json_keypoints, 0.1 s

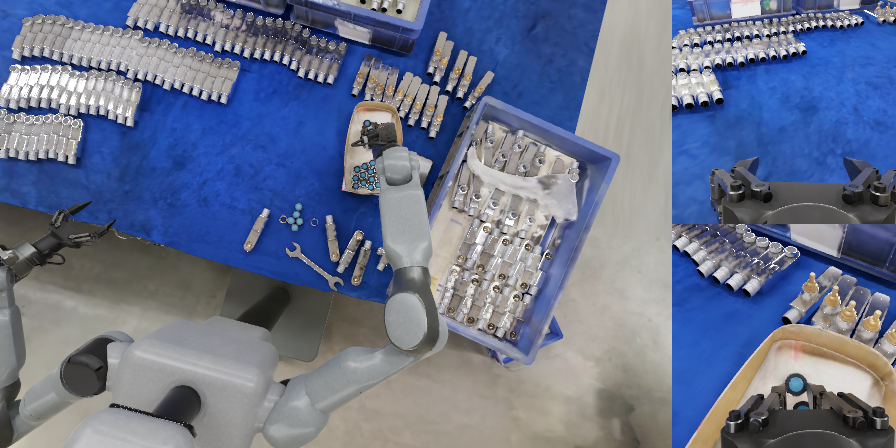R 754 -215 57, 53 32 -78, 54 -84 3, 23. L 292 450 120, 75 -32 -58, -37 -93 3, 89. Camera 398 -209 1053, 4 1 -100, 26 -97 0
{"right": {"points": [689.5, -252.7, 151.0, 742.0, -196.7, 56.3, 765.0, -232.8, 57.4]}, "left": {"points": [202.3, 488.7, 190.1, 271.4, 399.3, 122.1, 312.4, 500.6, 118.5]}}

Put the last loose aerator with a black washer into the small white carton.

{"right": {"points": [689.6, -251.1, 144.7, 738.2, -189.0, 50.1, 768.4, -235.6, 51.3]}}
